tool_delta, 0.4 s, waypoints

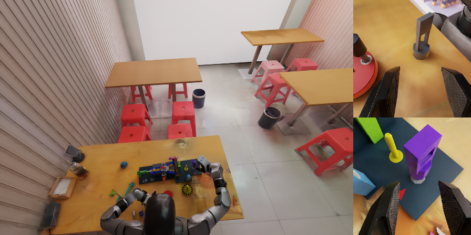R 113 1004 447, -58 70 42, 60 2 80, 39. L -140 1049 201, 78 51 -37, -43 0 -90, 44. Camera 1085, -2 74 67, 100 3 0

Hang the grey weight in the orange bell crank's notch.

R499501500500500500501 L500497507491502505501
